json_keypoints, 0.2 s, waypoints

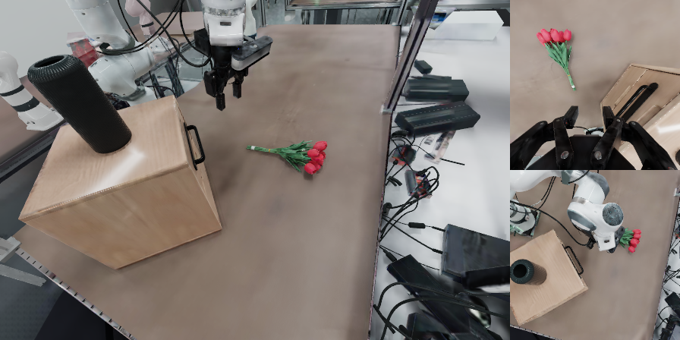R 508 -79 332, -21 3 -98, -21 -98 2, 49. Camera 844 -541 652, -36 56 -74, 90 41 -12
{"arm": {"points": [532.8, -82.5, 449.3, 515.5, -45.2, 331.3, 500.7, -113.0, 332.5]}}

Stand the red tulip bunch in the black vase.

{"arm": {"points": [573.2, -46.8, 404.8, 549.6, -5.9, 288.3, 536.9, -79.4, 289.0]}}
